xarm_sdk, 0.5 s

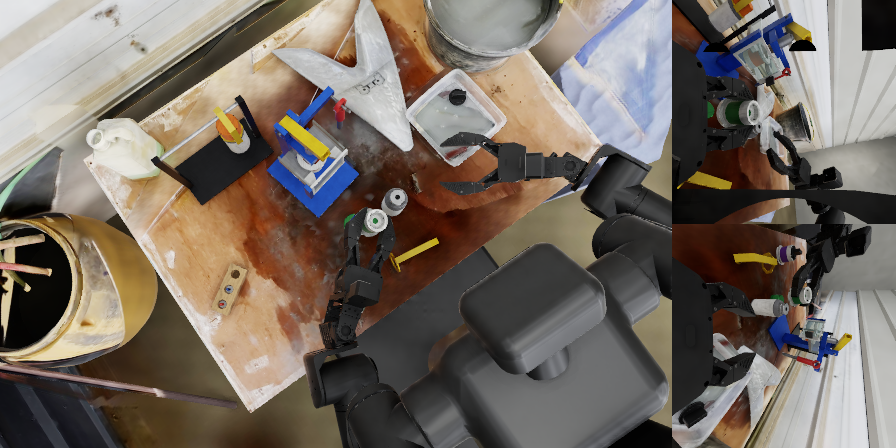R 319 -167 93, 58 72 -38, 81 -56 19, 75. L 305 25 130, 64 -74 -21, -76 -58 -29, 46. Camera 226 175 1210, 10 -7 -99, -57 -82 0
right.set_servo_cartesian([318.7, -167.4, 92.6, 153.5, -64.6, 79.7])
right.set_gripper_position(588)
left.set_servo_cartesian([305.3, 25.3, 130.3, -126.7, -69.0, -104.3])
left.set_gripper_position(360)

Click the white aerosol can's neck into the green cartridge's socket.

right.set_servo_cartesian([284.3, -111.2, 66.9, 169.3, -74.8, 63.4])
right.set_gripper_position(595)
left.set_servo_cartesian([305.2, 25.2, 130.4, -126.6, -69.0, -104.3])
left.set_gripper_position(3)
